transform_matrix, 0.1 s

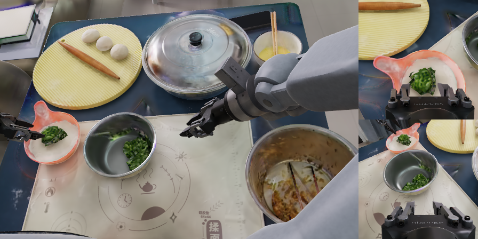R 420 -111 182, 18 66 -73, 90 -41 -15, 34. L 479 328 110, 40 -31 -87, -61 -79 0, 56. Camera -7 -197 856, 55 13 -82, 4 -99 -13
right matrix: 0.401 0.898 0.179 0.420 0.627 -0.412 0.661 -0.111 0.668 -0.153 -0.728 0.182; gripper: 0.034
left matrix: 0.683 -0.614 0.396 0.479 -0.532 -0.790 -0.305 0.328 0.500 -0.003 -0.866 0.110; gripper: 0.056

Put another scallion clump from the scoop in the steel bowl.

right gripper: 0.035
left matrix: 0.711 -0.557 0.429 0.485 -0.495 -0.830 -0.256 0.323 0.499 -0.030 -0.866 0.098; gripper: 0.051
